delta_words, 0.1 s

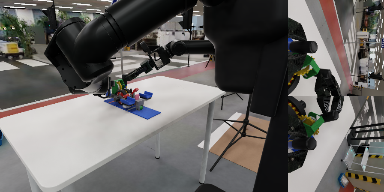R -106 280 1063, -85 52 -4, -3 2 100, 27. L -192 280 970, -3 28 96, 100 -1 3, 27. Camera 403, 0 34 94, 100 0 0

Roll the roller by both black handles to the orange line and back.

R right 24 down 1 near 19 tipaway 0 close 27 L right 25 near 20 tipaway 0 close 27
